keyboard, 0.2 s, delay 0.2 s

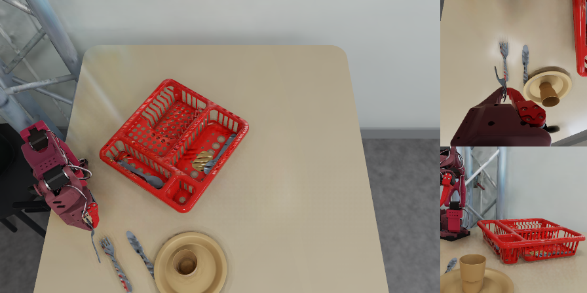R -256 756 203, 17 95 -26, 84 0 54, 2. Camera 912, -1 90 44, 100 1 0

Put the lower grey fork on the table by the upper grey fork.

> a6 f5 s2 k1 q7 j3 x2
